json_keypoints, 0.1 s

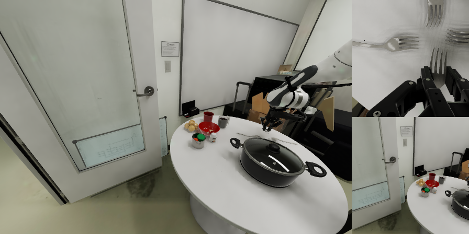R 615 -312 61, 3 1 -100, 80 60 3, 24. Camera 410 657 537, 72 -51 -47, -57 -82 1
{"arm": {"points": [611.4, -312.8, 180.7, 597.5, -324.7, 60.1, 632.7, -298.4, 61.5]}}

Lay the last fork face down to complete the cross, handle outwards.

{"arm": {"points": [631.1, -325.4, 169.1, 623.0, -331.5, 49.1, 638.6, -318.2, 49.1]}}
